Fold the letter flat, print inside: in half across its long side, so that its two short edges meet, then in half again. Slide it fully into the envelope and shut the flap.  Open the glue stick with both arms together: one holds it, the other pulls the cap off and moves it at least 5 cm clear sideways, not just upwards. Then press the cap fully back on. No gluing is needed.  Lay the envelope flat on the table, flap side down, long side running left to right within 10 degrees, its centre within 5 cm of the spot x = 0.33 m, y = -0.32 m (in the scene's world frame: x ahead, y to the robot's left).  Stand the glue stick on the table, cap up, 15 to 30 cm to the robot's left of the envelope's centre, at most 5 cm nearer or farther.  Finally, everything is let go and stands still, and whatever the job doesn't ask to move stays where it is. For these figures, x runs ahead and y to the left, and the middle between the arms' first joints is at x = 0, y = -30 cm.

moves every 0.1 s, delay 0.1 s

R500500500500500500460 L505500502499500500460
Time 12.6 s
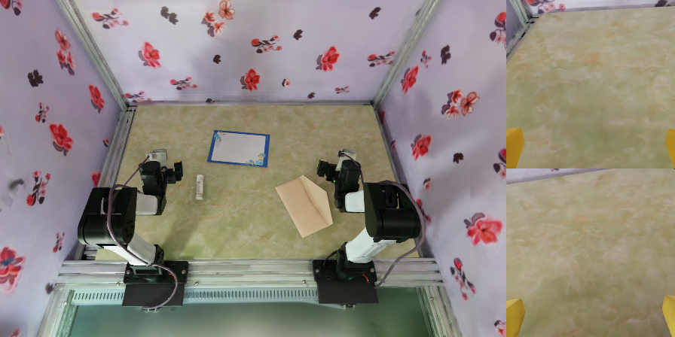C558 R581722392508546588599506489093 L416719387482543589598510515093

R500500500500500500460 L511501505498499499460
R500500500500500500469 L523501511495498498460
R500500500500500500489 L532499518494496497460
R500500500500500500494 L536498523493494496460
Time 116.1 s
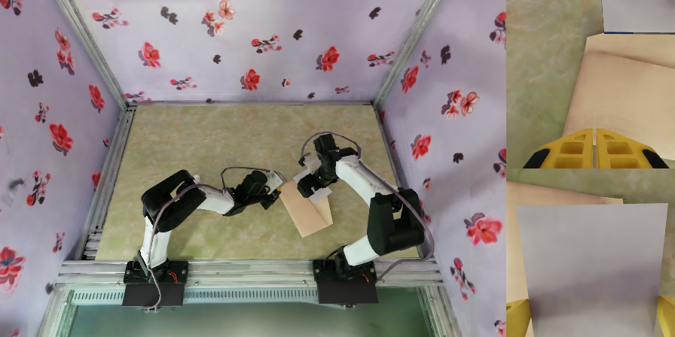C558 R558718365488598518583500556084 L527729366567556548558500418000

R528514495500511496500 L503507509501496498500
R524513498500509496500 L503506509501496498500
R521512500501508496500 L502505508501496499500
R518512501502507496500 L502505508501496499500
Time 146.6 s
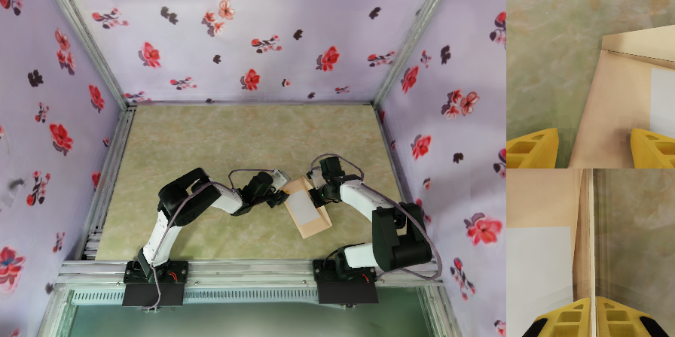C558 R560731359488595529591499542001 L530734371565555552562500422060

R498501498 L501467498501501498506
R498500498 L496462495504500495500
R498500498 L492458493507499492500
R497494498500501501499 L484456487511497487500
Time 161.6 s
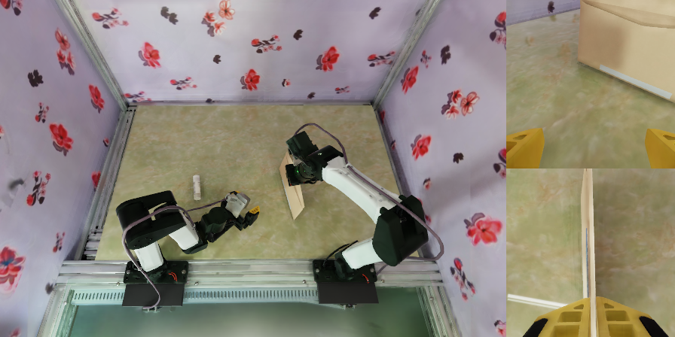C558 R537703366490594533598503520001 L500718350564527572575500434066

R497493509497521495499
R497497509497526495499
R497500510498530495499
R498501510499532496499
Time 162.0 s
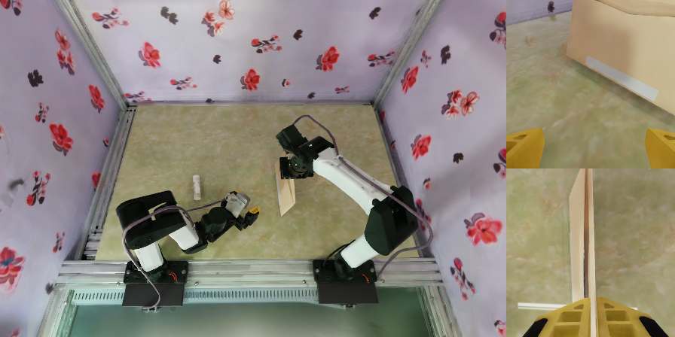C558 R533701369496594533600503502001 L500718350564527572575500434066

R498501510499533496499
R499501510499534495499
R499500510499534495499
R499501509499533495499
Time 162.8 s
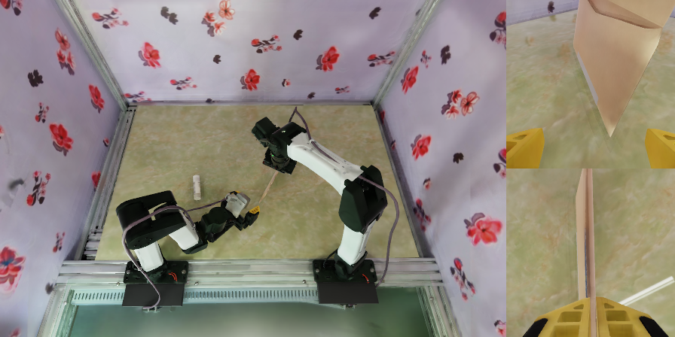C558 R525700374511595528588504452001 L500718350564527572575500434066

R504502504499521493499
R505503503499518493499
R506504502499516492499
R509504500498512492499
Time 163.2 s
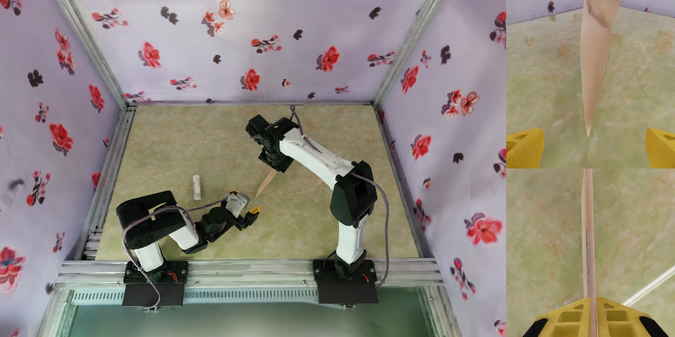C558 R523700375515595526579504438001 L500718350564527572575500434066

R510504500499508492499
R511504500499505492499
R511504500499503492499
R510504500499503492499
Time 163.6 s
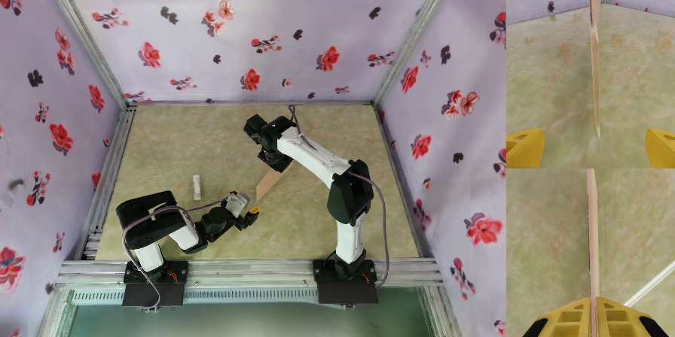C558 R523700375517595525576504435001 L500718350564527572575500434066

R510504500499502492499
R508504501499502494499
R505502501499501496499
R503500500
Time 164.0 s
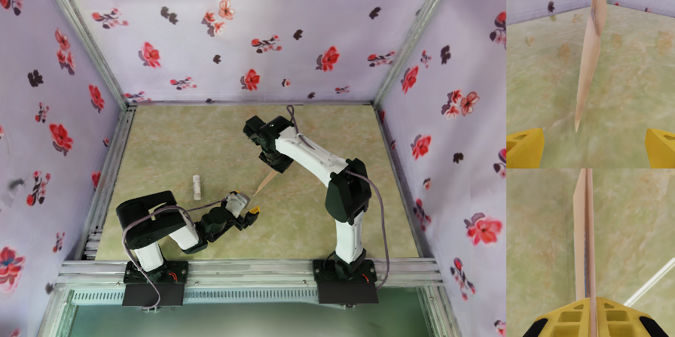C558 R525701375523594524574499433001 L500718350564527572575500434066

hold
hold
hold
hold
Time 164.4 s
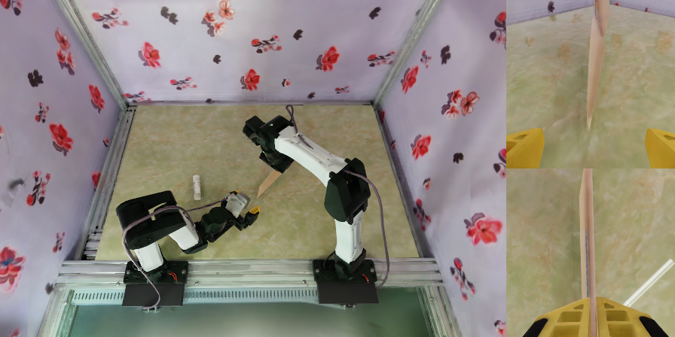C558 R526701375524594524574498433001 L500718350564527572575500434066

hold
hold
hold
hold
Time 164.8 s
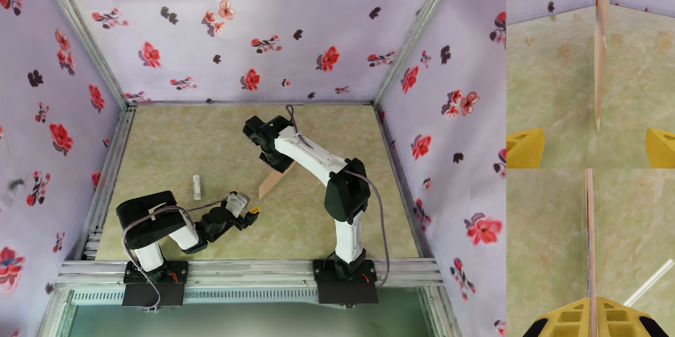C558 R526701375524594524574498433001 L500718350564527572575500434066

hold
hold
hold
hold
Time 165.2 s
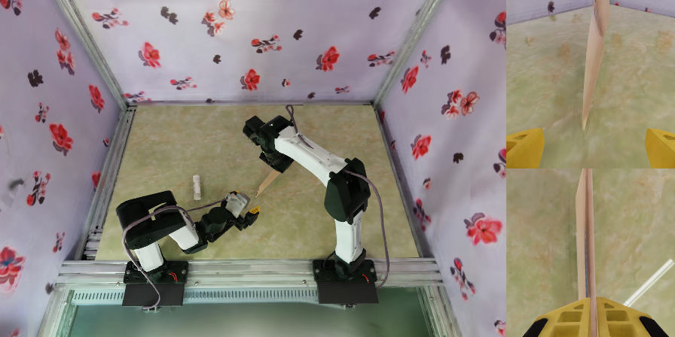C558 R526701375524594524574498433001 L500718350564527572575500434066

hold
hold
hold
hold
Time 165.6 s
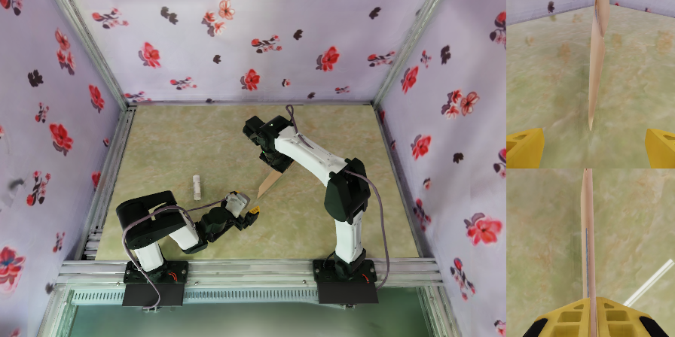C558 R526701375524594524574498433001 L500718350564527572575500434066

hold
hold
hold
hold
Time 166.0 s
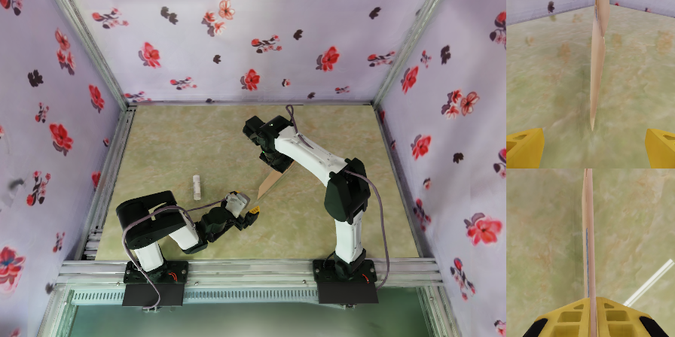C558 R526701375524594524574498433001 L500718350564527572575500434066

hold
hold
hold
hold
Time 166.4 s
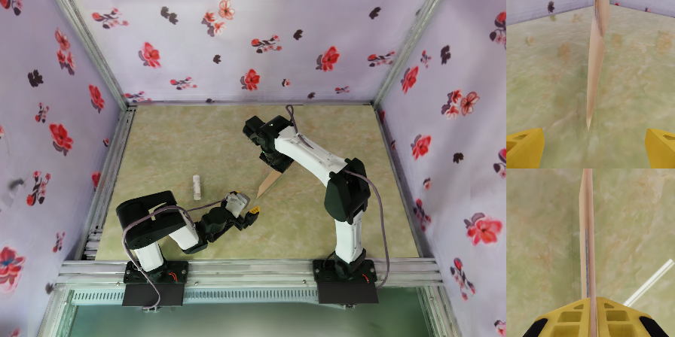C558 R526701375524594524574498433001 L500718350564527572575500434066

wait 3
L503500503
L505500505
L511500512
L516500518
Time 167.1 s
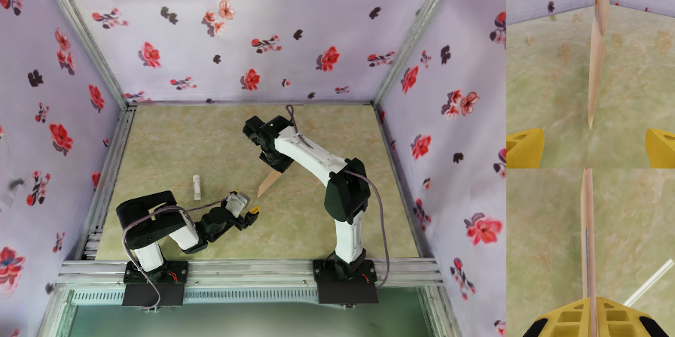C558 R526701375524594524574498433001 L501718350564527572575500434066

L521499522
L519500523
L515501519
L513503517
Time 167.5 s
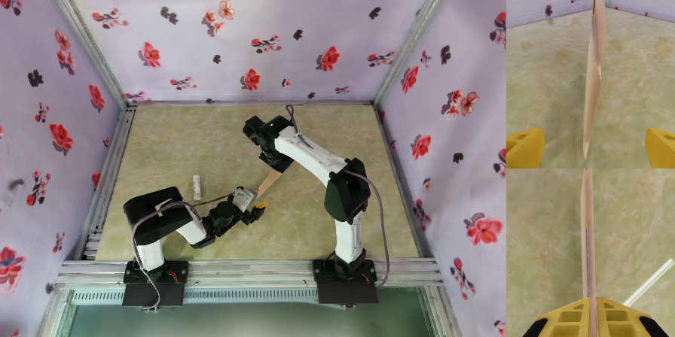C558 R525701375523594524574498433001 L507717355564526572575499434066

L511503515
L510503514
L509502513
L508502512
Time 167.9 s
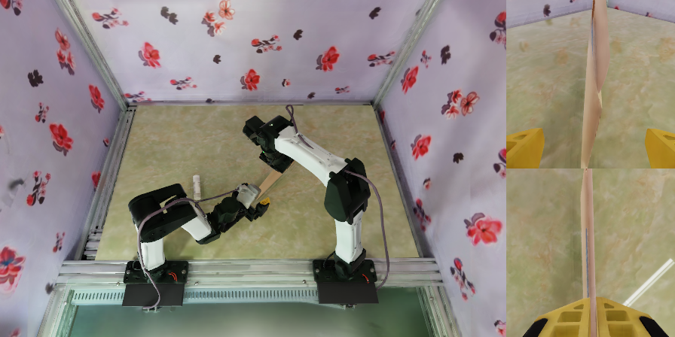C558 R525701375523594524574498433001 L509718358564527572575499434066

L508501513
L508501513
L507501512
L505502510
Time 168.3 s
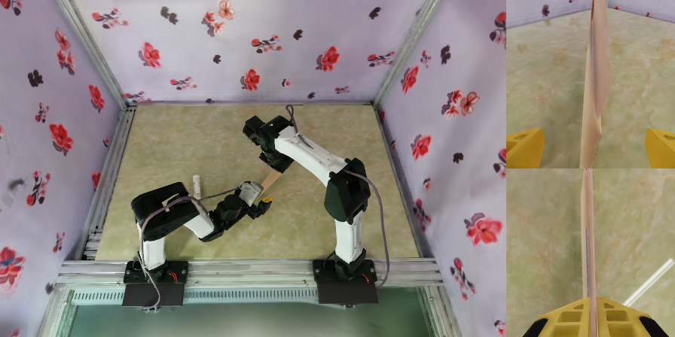C558 R525701375523594524574498433001 L511718360564527572575499434066

L503502508
L502502507
L502501507
L502501507
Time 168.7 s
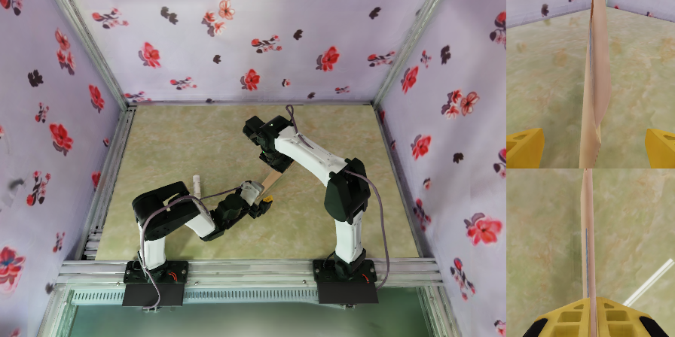C558 R525701375523594524574498433001 L511718360564527572575499434066

L502500506
L501500504
hold
hold
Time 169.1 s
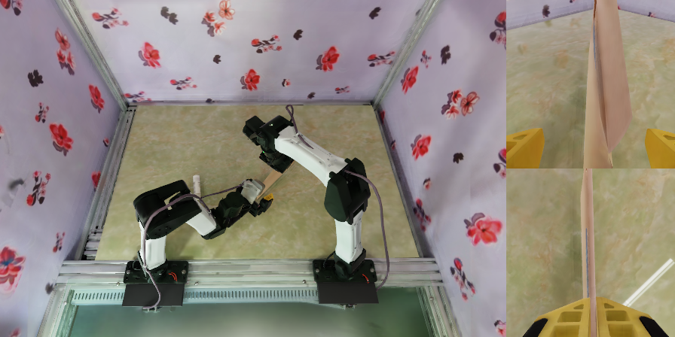C558 R525701375523594524574498433001 L512718362564527572575500434066

hold
hold
hold
L500500500500500500460
L500500500500500500460
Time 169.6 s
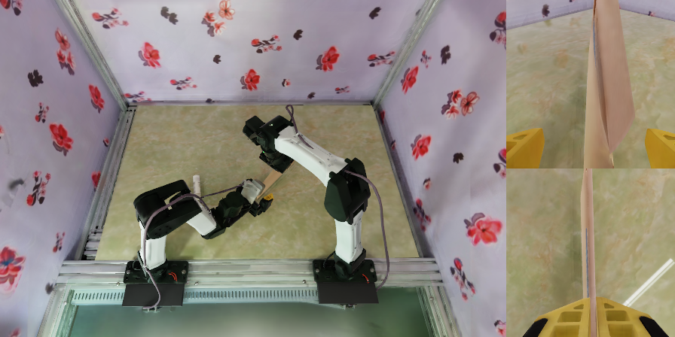C558 R525701375523594524574498433001 L512718362564528572575500434047

L500500500500500500460
L500500500500500500473
L500500500500500500485
L500500500500500500495
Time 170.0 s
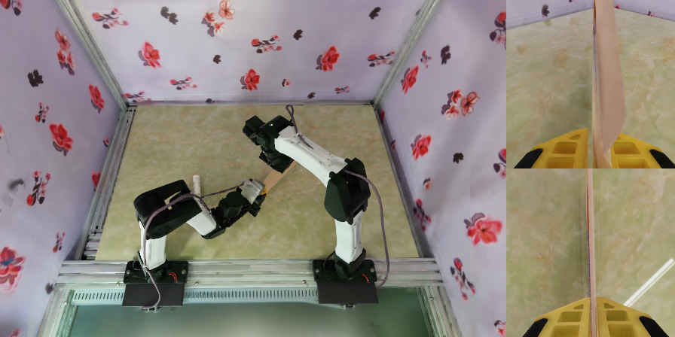C558 R525701375523594524574499433001 L512718362564528572575500433006

L500500500500500500495
L500500500500500500495
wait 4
R500500500500500499539
R500500500500500499539
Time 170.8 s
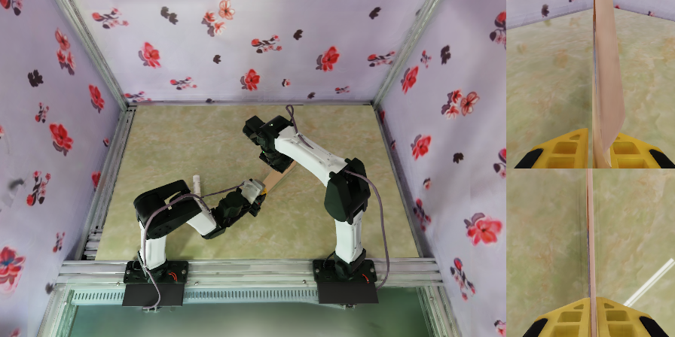C558 R525701375523594524574499433014 L512718362564528572575500433006

R501500500500500499525
hold
hold
hold
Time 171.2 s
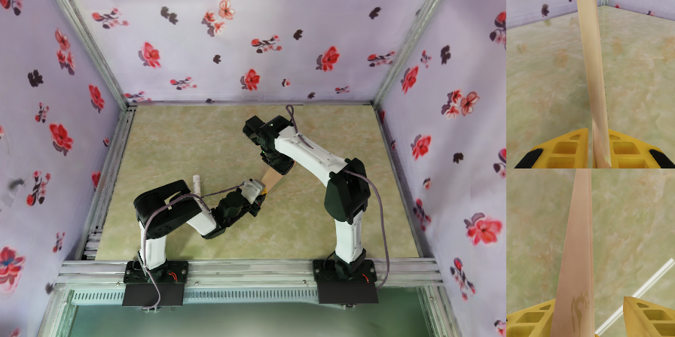C558 R525701375523594524574499433039 L512719362564528572575500433006

R497498503
R494497507
R485494514
R480494519
R478502519
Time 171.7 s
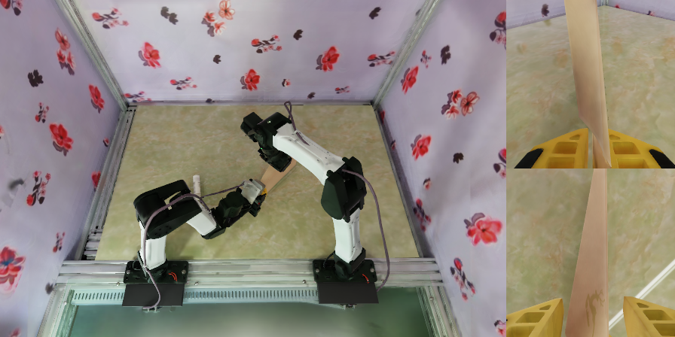C558 R521698380521594526574502433039 L512719362564528572575500433006

R479510516497500497500
R485521510497500497500
R488529507497500497500
R493535502
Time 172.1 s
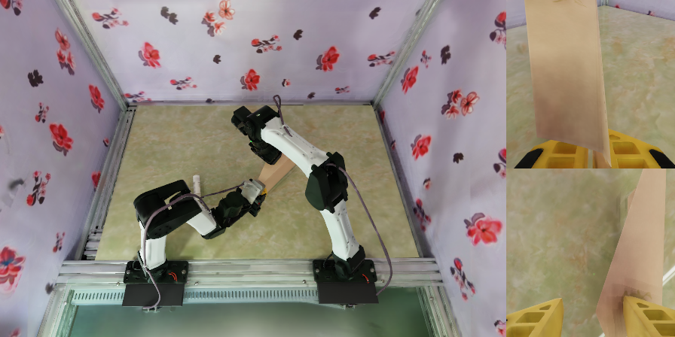C558 R516703385523594524574499433039 L512719362564528572575500433006

R494540501
R495542500
R494537502
R492519505503500503500 L500498501
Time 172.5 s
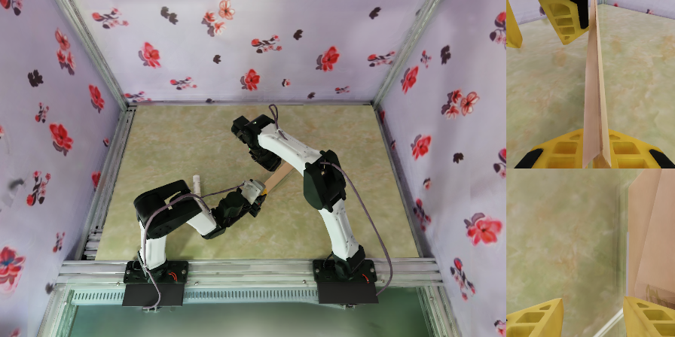C558 R517714384526594521574494433039 L512719361565529571574500432006

R491505506504500503500 L499497501
R489485507503500503500 L499497502
R489471507503500502500 L499497502
R492459504 L499497502
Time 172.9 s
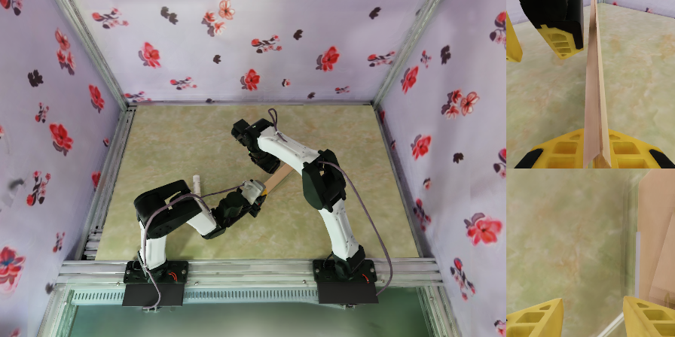C558 R514712386523594525574500433039 L512719361565529571574500432006

R500458495 L500497501
R506476489496500496500 L500497501
R516485479495500495500 L499496501499499499495
R525490471495500495500 L499495501497500499495
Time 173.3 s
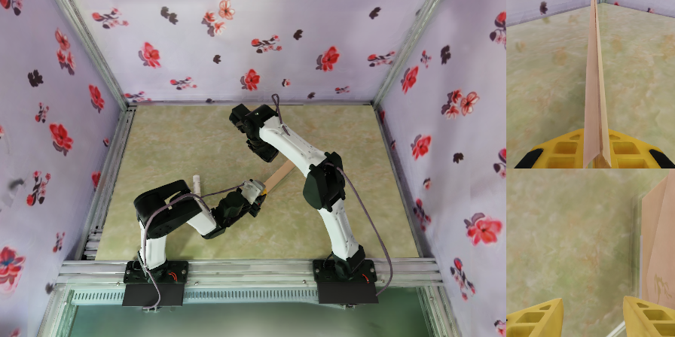C558 R514701387520594527574503433039 L512719362564529571574501433006

R524490473496500496500 L499495501497500499495
R526481472 L496492502492501498495
R528479472 L495489501488502497495
R533485469 L494487501484503496495
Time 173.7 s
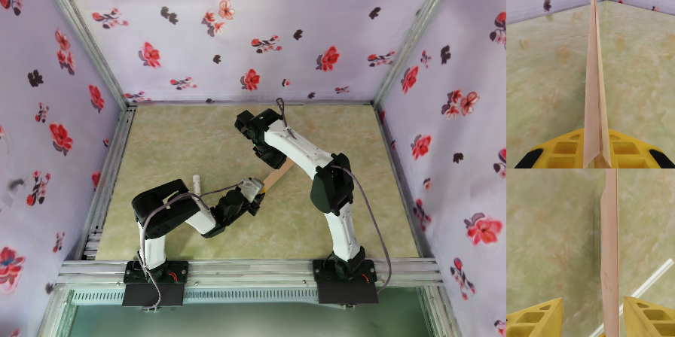C558 R523700377526594521574494433039 L510718364562531572576498435006

R527488472500496505500 L493488500479505495495
R520491474498491507500 L492492498474507496495
R512494475494486509500 L490496496470508496495
R506496477490483510500 L490497493467509496495
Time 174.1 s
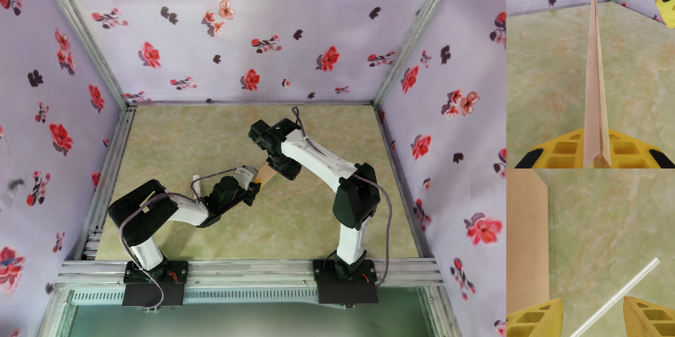C558 R532698366524595518579492439039 L506711369565537566575482436006

R502498477488480511500 L490502489466510497495
R500499476486478511500 L490505487465510497495
R501499473485478511500 L490507485465510496495
R501497472485477511500 L489507484465510496495
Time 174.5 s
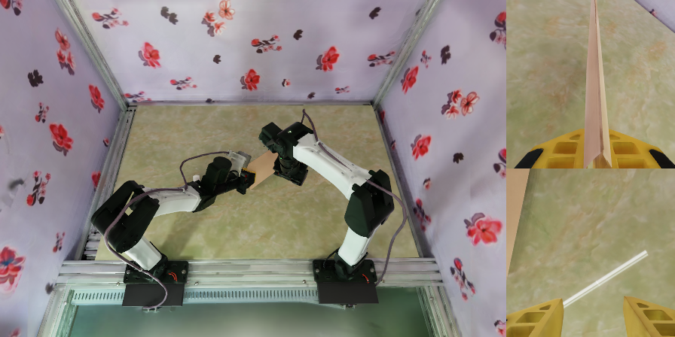C558 R534698359514599509589491456039 L502709372569550553572462441006

R503498469484477510500 L489506484465510495495
R505497466483477510500 L490504484465510494495
R506497464482477509500 L491506484464510494495
R507497463482478509500 L491511482463510495495
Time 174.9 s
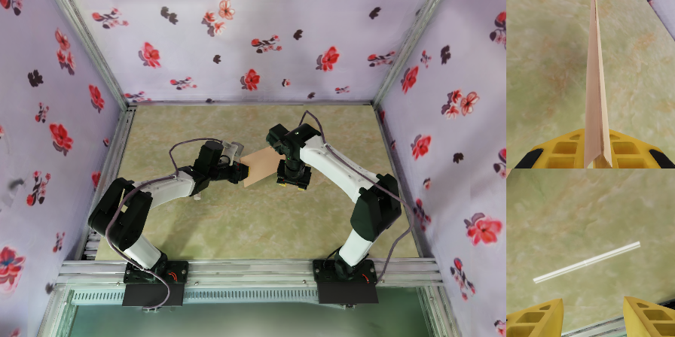C558 R535699352506600497597494477039 L497707375574556537567444450006

R506497467484481508500 L490513481462510495495
R506496471486484507500 L488512479461510495495
R504495479490490506500 L488508480462509494495
R503494484493494504500 L488508478461509494495
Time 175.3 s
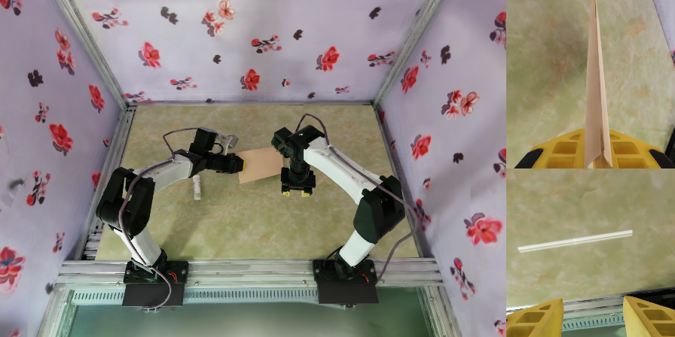C558 R536699346503599486600496495039 L493708379578559519562429465006

R502494487495498503500 L488508476461510494495
R502494489496499503500 L488507475461510493495
R502495490496500503500 L487506474462510493495
R502495490497500502500 L488505472464509494495
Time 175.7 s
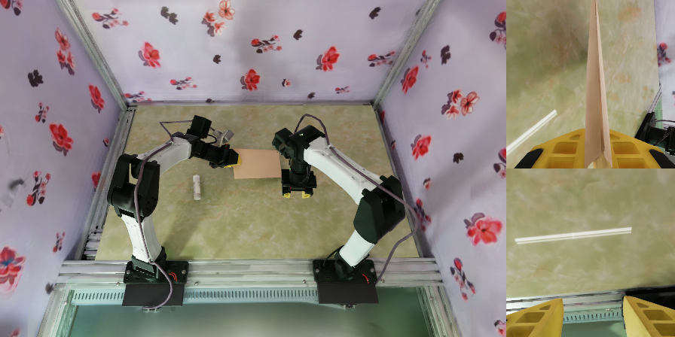C558 R536699345502599484600497498039 L489709382582557500556420481006

R503495492497501502500 L492503471469507495495
R502497495 L495504470474506495495
R501499497 L497505471477505496495
L498506476480504496495
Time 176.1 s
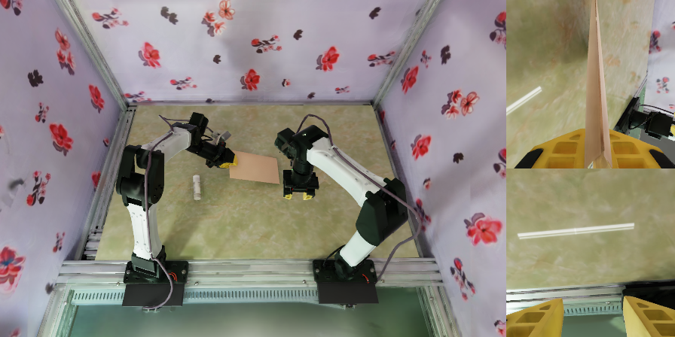C558 R537698343500598481600499497039 L486710380583554487554416492006

L499507479483503497495
L499507479485502497495
L499506479487502498495
L499505480487501499495
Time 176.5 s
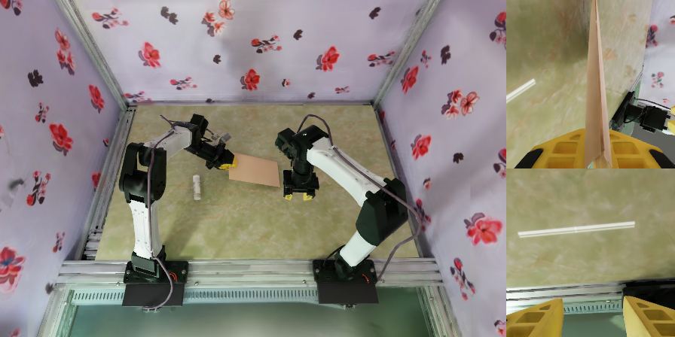C558 R537698343500598481600499497039 L486711380584552485552415494006

L499505480487501499495
L499505480487501499495
L499505480487501499495
L499505480487501499495
L499505481487501499495
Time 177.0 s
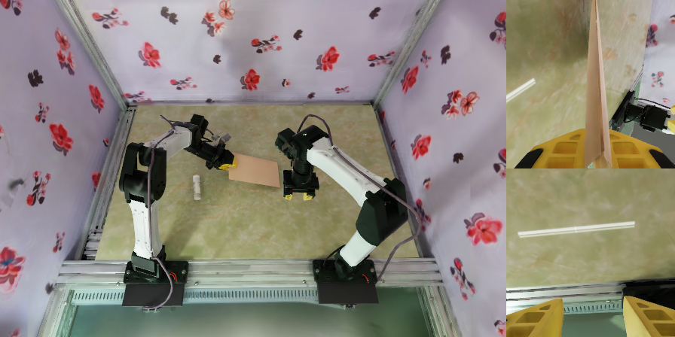C558 R537698343500598481600499497039 L486711379584552484552415496006

L499505483489501499495
L500503487491501499495
L500501492495500500495
L500500496
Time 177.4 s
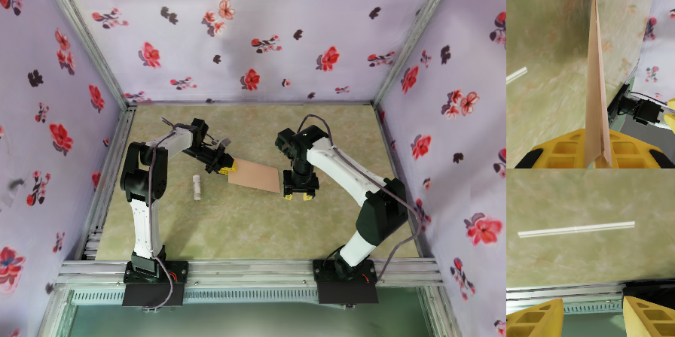C558 R537698343500598481600499497039 L486713375584549478551414503006

hold
hold
hold
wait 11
L500499501501500500540
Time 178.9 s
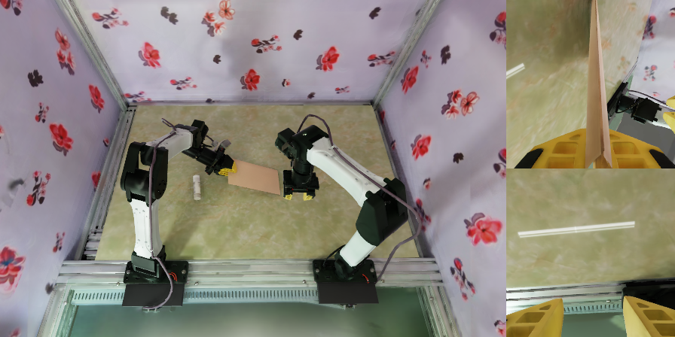C558 R537698343500598481600499497039 L486713375585549478551414504006

L500499501501500500540
L500498501501500500532
L501496501502501499507
L501496502
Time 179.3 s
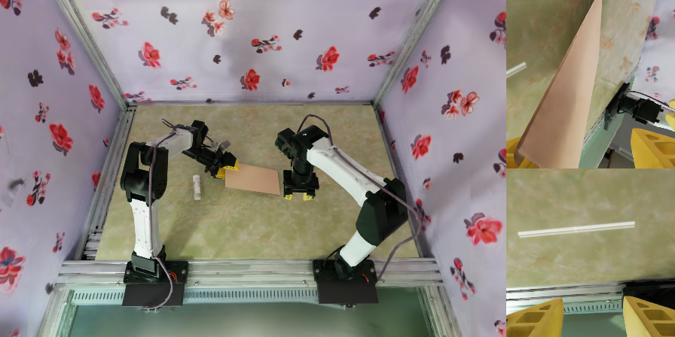C558 R537698343500598481600499497039 L486714374584550478552415505050

L501496501
L501496501
L501496501
L500500501501501500500
L498503501501501502500
L495513501501500506500
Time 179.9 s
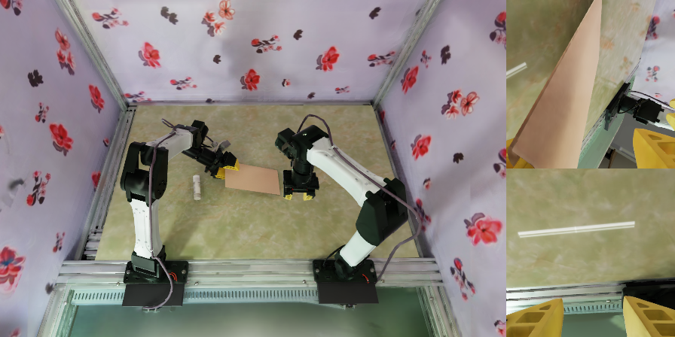C558 R537698343500598481600499497039 L486714374584550478552415505050

L491522501500500510500
L490530501500500513500
L489535500499500515500
L491539499498500516500
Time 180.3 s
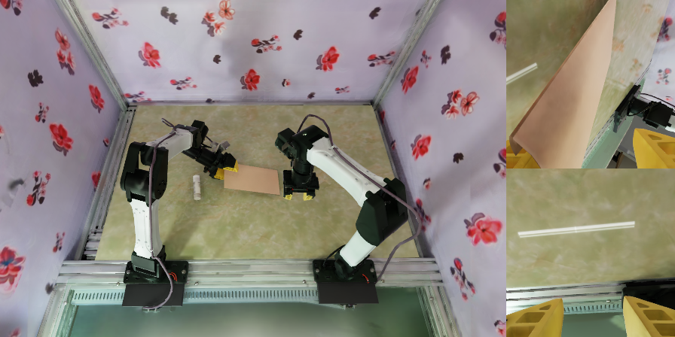C558 R537698343500598481600499497039 L483717375579558479559420502050

L492542499497499517500
L493544498496499517500
L495546497495499518500
L491542495494499515500
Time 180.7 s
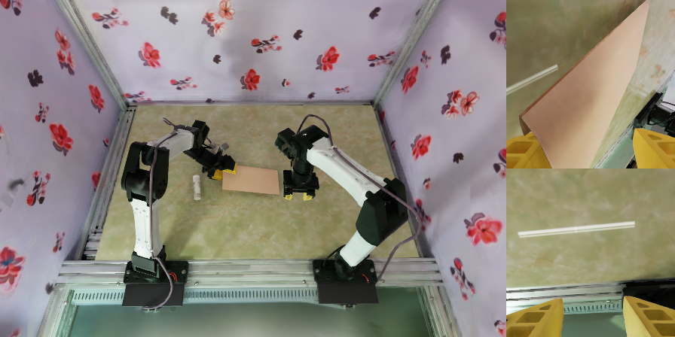C558 R537698343500598481600499497039 L481723376570568480570428501050

L487537496494499513500
L483526496495499510500
L480519496495499508500
L480506494494499508500
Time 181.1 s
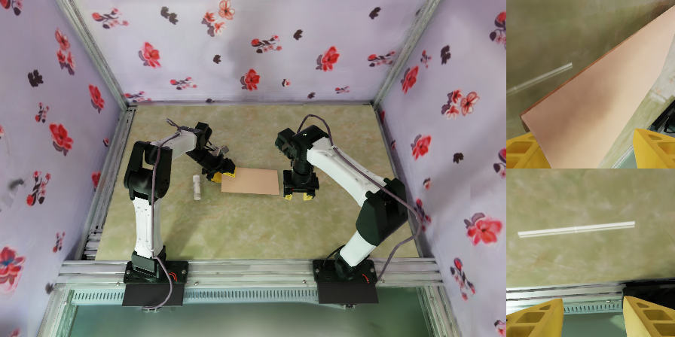C558 R537698343500598481600499497039 L479727376565574480575434501050

L479495493494499509500
L481483493495499510500
L483473496497500510500
L478473497499498514500
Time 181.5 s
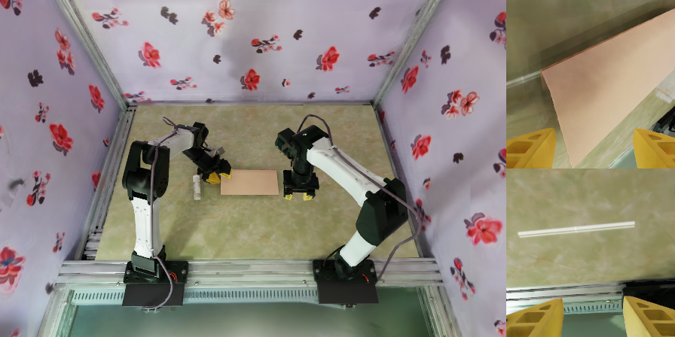C558 R537698343500598481600499497039 L475724374560577477580440505050

L472480495500497518500
L464493491499495524500
L459501490498493527500
L456505489498492529500
